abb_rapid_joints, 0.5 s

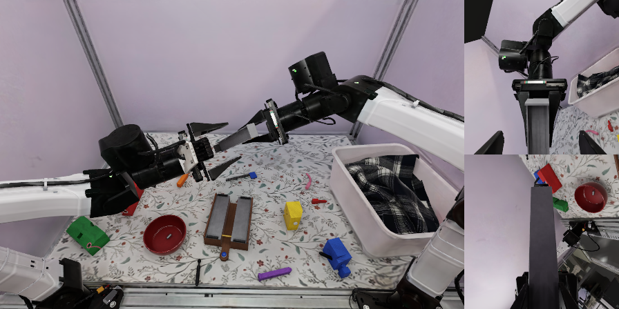R joints 42 97 102 -43 -43 100, 255 -13 350, 0 90 -45, -60 -36 -72, 29. L joints -57 72 48 33 11 45, 192 24 376, 34 -92 18, -59 -36 -72, 71. Camera -172 9 649, 77 2 -64, 2 -100 -1
T_ROB_R: MoveAbsJ [41.6,97.4,102.4,-43.0,-42.7,100.1], vmax, fine, tool0;
T_ROB_R: g_MoveTo 28.7;
T_ROB_L: MoveAbsJ [-57.2,71.9,48.3,33.5,11.1,44.6], vmax, fine, tool0;
T_ROB_L: g_MoveTo 71.5;

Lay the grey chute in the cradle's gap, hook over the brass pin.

T_ROB_R: MoveAbsJ [41.9,95.7,101.2,-41.6,-44.1,100.6], vmax, fine, tool0;
T_ROB_R: g_MoveTo 0.0;
T_ROB_L: MoveAbsJ [-57.1,72.1,49.3,34.3,11.7,44.8], vmax, fine, tool0;
T_ROB_L: g_MoveTo 70.2;
